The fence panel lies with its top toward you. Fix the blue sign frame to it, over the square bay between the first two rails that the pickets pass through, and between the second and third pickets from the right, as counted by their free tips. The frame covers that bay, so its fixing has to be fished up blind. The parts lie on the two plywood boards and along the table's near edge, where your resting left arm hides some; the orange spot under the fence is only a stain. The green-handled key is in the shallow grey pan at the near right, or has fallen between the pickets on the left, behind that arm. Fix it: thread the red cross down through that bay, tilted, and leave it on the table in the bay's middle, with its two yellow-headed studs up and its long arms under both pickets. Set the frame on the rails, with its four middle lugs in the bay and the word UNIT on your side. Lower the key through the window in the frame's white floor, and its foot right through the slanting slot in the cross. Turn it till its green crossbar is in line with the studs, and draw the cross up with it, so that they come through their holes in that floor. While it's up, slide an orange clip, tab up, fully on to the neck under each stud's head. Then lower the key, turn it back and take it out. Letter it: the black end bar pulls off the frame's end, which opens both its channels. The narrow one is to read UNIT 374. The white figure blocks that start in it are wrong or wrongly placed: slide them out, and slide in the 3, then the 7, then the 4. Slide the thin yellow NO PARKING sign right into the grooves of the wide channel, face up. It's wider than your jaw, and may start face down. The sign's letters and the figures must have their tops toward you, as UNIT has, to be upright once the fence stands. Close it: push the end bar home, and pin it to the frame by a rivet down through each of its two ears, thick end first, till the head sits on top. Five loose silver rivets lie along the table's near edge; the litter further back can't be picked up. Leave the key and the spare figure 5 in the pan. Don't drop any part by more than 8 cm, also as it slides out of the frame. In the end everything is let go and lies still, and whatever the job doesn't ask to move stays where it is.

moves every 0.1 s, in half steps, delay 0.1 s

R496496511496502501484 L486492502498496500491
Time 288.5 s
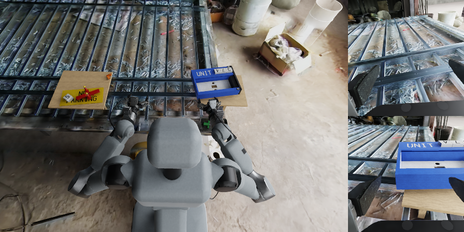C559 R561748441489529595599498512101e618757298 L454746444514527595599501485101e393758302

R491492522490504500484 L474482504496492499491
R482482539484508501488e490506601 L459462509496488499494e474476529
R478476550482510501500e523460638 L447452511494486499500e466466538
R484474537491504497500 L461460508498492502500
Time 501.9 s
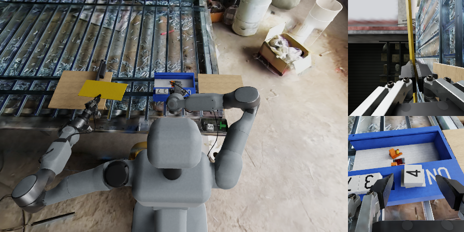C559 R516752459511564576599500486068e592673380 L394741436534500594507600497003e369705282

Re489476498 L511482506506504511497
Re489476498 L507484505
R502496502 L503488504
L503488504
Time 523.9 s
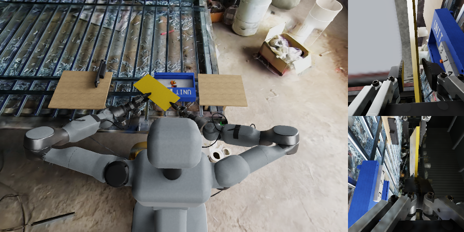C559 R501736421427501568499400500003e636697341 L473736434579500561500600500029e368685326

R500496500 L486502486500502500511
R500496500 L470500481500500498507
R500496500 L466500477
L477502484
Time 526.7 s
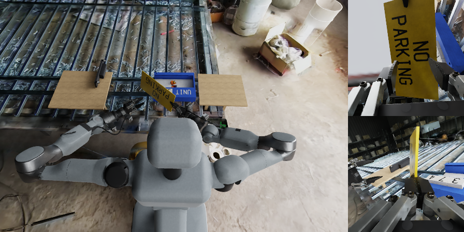C559 R502736422428501569564538567003e636708337 L462736424580500560500600500049e365693308

R493496493435498563498e499538482
R497496496435498563498
R497496496435500563498
R497496496435500563498
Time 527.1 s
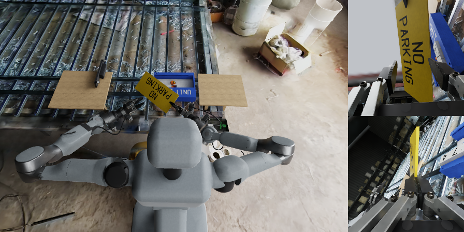C559 R502736422427501569527592527003e636714334 L462736424580500560500600500049e365693308

R495494493451498549498
R495494497465498536498
R497494496483498519498e498518490
R498496498e499514492
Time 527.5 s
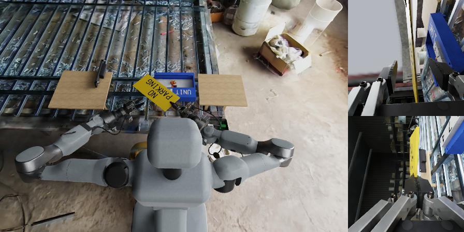C559 R501736421427501568502600501003e636716332 L462736424580500560500600500049e365693308

hold
hold
hold
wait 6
L507500505500500500485
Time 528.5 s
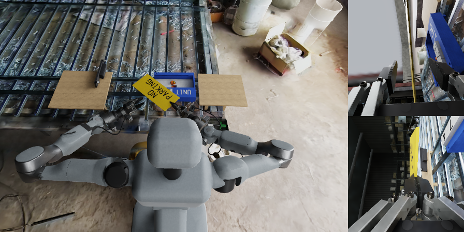C559 R501735421426500568500600500003e636718331 L462736424580500560500600500049e365692309

L514500512500500498485
L526504520498500498489
L528512524
L519510515
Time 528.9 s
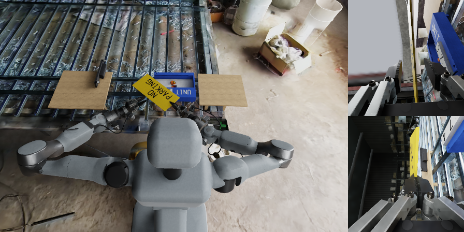C559 R501735421426500568500600500003e636718331 L467735427580499560501600500034e366689316

L514508514
L515504516
L516504514
L508504511
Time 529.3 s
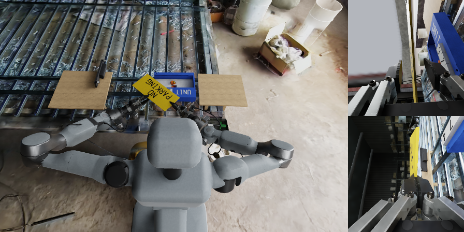C559 R501735421426500568500600500003e636718331 L471736430580499560501600500034e367686322

L506504509
L508504511
L510504511
L508504511
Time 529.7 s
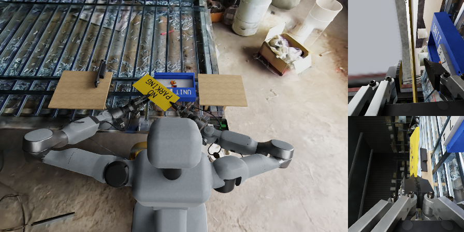C559 R501735421426500568500600500003e636718331 L473736431580499560501600500034e368685326

L508502511
L503502508500498500466
L498502502500498500466
L496504501500500500478
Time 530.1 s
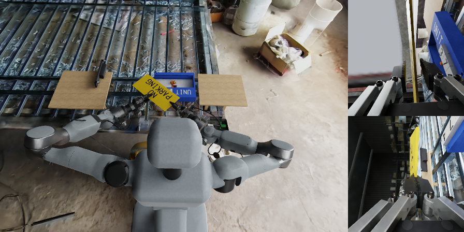C559 R501735421426500568500600500003e636718331 L474736433580499560501600500013e369684328

L498504500
L498504500
L498504500
hold
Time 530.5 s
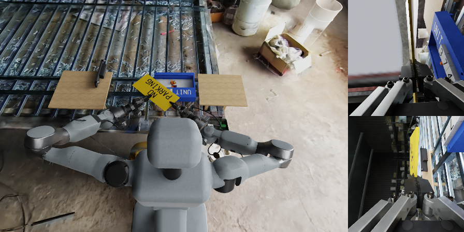C559 R501735421426500568500600500003e636718331 L474736433580499560501600500003e369684328

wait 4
R502500500500502500514
R500500500500502500513
R500500498500500500510
hold
hold
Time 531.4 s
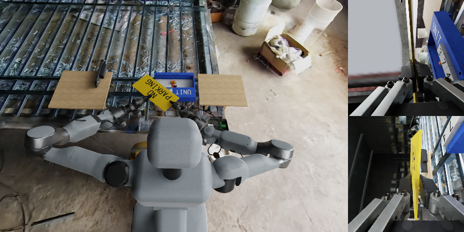C559 R501735421427500568500600501015e636718331 L474737433580499560501600500003e369684329

hold
hold
R500500498500500500515
R500500500500500500515
R500500500500500500511
